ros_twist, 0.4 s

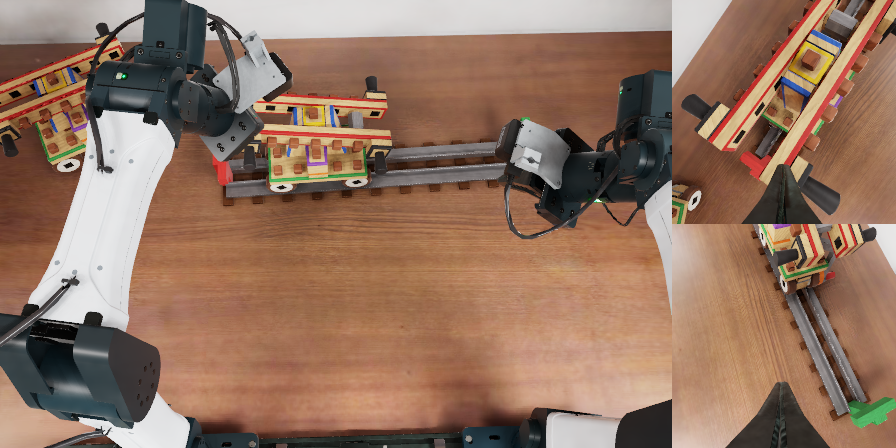R 329 -197 246, 33 56 -76, 92 -36 14, 0. L 425 141 255, 40 -32 -86, -79 -59 -15, 0. Camera 31 29 898, 35 0 -94, -3 -100 -1

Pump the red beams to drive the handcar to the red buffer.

right_twist: {linear: {x: -0.002, y: -0.003, z: 0.001}, angular: {x: 0.00, y: 0.01, z: 0.00}}
right_gripper: {position: 0.000}
left_twist: {linear: {x: 0.000, y: 0.001, z: 0.002}, angular: {x: 0.00, y: -0.01, z: 0.00}}
left_gripper: {position: 0.000}
